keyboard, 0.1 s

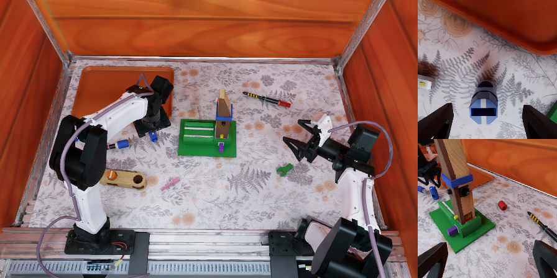R 272 745 433, -72 25 65, 67 0 74, 77. L -173 882 517, -11 97 23, 90 0 43, 58. Camera 957, 2 88 48, 100 -3 0

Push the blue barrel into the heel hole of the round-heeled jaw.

L> f3 w1
